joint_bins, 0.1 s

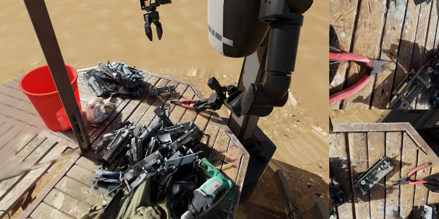R joints 56 -70 -40 -94 7 -60 64, 218 -408 259, -1 47 -88, 72 61 32, 92. L joints -20 29 -116 -86 44 -21 48, 126 -56 17, 56 -56 -61, -64 -76 10, 12. Camera 621 812 892, -26 -70 -67, -94 35 0

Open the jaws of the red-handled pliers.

128 128 128 128 128 128 128 254 128 128 128 128 128 128 128 0
